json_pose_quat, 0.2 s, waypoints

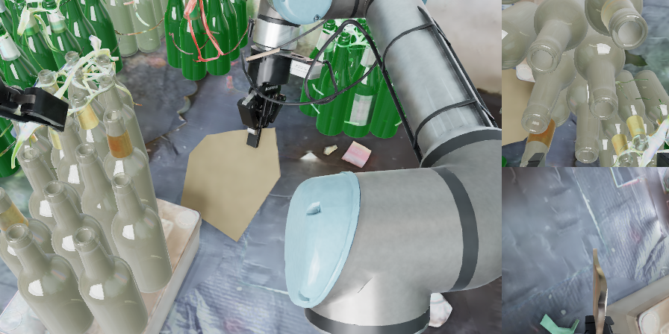R 584 75 219, -46 10 -88, -78 44 45, 7. L 374 341 426, 50 -1 -87, -1 100 -2, 87. Camera -4 1 850, 63 9 -77, 16 -99 2
{"right": {"position": [0.584, 0.075, 0.219], "rotation": [0.173, 0.504, -0.829, -0.167], "gripper": 0.007}, "left": {"position": [0.374, 0.341, 0.426], "rotation": [0.259, -0.008, 0.966, -0.006], "gripper": 0.087}}

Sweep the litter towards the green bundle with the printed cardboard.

{"right": {"position": [0.578, 0.079, 0.221], "rotation": [0.172, 0.502, -0.830, -0.170], "gripper": 0.000}}
